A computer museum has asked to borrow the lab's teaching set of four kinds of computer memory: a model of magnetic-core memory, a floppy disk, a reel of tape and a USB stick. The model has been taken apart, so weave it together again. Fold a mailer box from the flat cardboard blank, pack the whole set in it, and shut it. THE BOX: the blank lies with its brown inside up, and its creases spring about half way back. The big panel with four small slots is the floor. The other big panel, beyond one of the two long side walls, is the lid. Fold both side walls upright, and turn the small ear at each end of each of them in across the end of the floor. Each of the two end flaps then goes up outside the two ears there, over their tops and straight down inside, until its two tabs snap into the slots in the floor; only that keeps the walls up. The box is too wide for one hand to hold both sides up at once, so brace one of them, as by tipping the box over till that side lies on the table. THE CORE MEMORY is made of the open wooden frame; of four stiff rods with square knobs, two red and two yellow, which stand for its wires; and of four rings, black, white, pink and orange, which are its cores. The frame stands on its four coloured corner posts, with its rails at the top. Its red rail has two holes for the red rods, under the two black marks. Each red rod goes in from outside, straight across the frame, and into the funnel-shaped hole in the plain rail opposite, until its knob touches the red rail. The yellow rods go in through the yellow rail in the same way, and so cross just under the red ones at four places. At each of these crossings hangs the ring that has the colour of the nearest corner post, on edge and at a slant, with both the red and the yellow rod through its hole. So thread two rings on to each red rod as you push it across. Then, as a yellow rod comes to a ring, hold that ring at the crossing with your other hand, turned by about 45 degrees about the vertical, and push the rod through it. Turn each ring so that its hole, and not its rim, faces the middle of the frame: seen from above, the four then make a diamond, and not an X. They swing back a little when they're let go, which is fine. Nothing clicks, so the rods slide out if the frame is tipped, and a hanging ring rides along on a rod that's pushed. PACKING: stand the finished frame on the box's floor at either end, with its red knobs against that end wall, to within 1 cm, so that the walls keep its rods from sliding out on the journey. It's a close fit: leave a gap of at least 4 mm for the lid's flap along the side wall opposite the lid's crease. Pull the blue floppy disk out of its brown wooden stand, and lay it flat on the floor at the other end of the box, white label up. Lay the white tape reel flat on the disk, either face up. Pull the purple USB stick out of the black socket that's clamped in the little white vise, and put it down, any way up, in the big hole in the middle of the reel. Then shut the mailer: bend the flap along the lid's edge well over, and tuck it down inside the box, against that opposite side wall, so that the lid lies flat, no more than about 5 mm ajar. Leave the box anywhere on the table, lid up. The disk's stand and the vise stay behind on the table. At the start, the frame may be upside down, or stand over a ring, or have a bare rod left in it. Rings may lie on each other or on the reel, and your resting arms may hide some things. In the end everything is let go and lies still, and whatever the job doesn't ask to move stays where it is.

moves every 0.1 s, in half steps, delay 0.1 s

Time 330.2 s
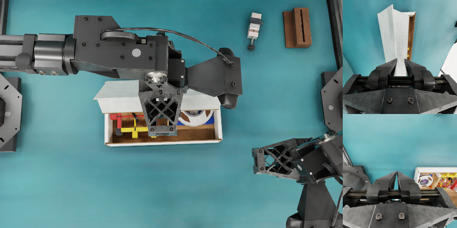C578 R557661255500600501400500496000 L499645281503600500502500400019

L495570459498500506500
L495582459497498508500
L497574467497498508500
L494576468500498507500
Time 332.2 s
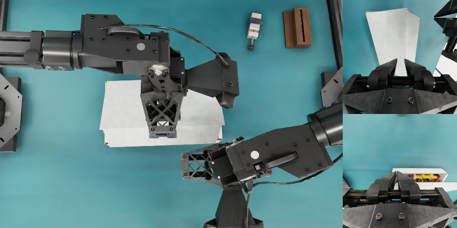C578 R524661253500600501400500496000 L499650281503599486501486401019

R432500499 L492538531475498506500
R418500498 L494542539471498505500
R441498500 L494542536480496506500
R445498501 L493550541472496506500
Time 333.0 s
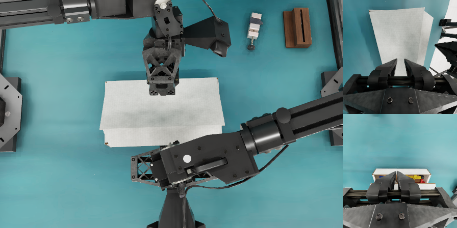C578 R503663252501600501400501496000 L499659294504590457499457410019

R482494503 L493538522478498505500
R489494502 L495532516481498504500
R492494502 L496528514482500503500
R492494502 L497528519482498505500
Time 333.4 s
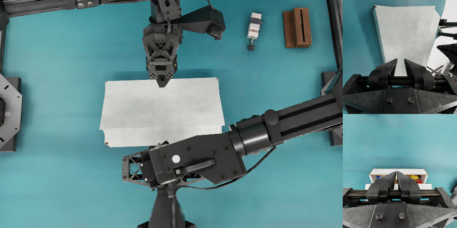C578 R500663252501600501400501496000 L498663298503585447500447415019

R492492502 L498524522483496504500
R493494503 L499522521485498502500
R493492503 L498522518486498503500
R493494503 L499522516486498503500
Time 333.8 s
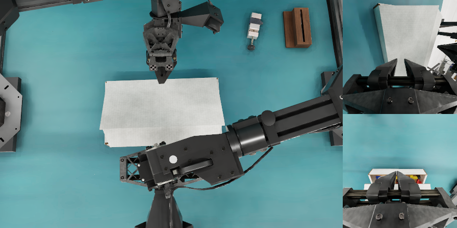C578 R499663251501600501400501496000 L497665301502580440501440420019

R494492501 L499520513487498501500
R496494502 L498516511490498501500
R498494503 L498512506493498503500
R498492503 L500512504494498501500
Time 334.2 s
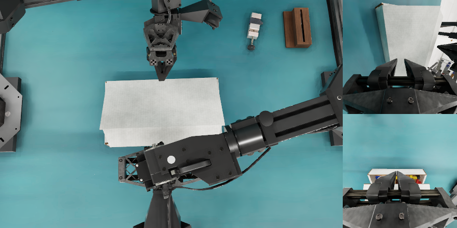C578 R498663251501600501400501496000 L497667303503578437501437422019

R498492503 L498512503
R499492502 L498514503
R500494500 L498512503
R500496500 L498510503
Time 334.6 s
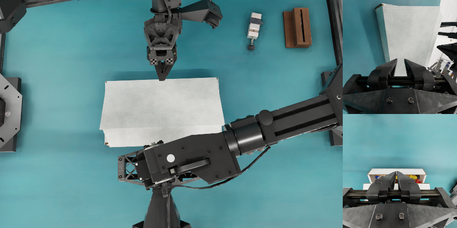C578 R498663252501600501400501496000 L498667303503577436501436423019

R500496500 L497508501
R500496500 L497504501
R500496500
R500496500 L498504499
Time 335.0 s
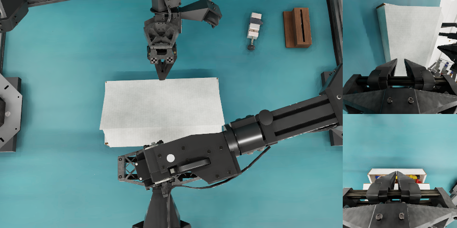C578 R498662252501600501400501496000 L498668303503576435502435424019

R500496500
R500496500 L497502498
R499496502
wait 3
R499500502497502501500 L499504497497500501540
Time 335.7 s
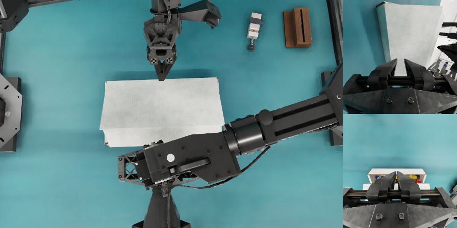C578 R498662252501600501400501496000 L497668303503576435502435424019

R500504504493502500500 L499510497494500501540
R500508507490502501500 L499514497493500500531
R502512508488500500500 L499516497493500500512
R506514506489500498500 L498516496492500502500
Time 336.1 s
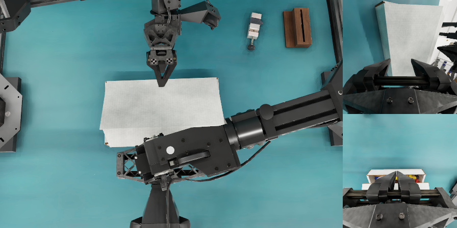C578 R497662252500600497400499496000 L497669303503575433502433425060

R506514506489500498500 L499516497492500502500
R506514506489500498500 L499518494493500500500
R507516504489500498500 L500520493
R506516506490500496500 L499524490
